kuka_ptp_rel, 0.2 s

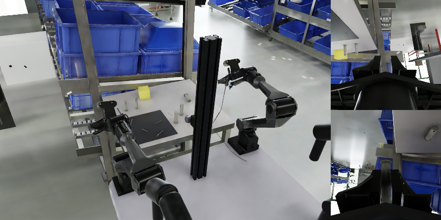R joints -7 40 -35 -1 36 0, 237 -328 189, 79 -13 -60, 13 99 -4, 13. L joints 6 21 -23 -1 41 11, 180 321 141, 82 7 -56, 0 99 12, 19. Camera -811 448 870, 77 -31 -56, -38 -93 0

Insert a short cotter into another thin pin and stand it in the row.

R: GRIP(0.0)
L: PTP_REL {A1 2.47, A2 -3.68, A3 4.67, A4 -0.18, A5 -3.70, A6 -4.54}
L: GRIP(20.4)
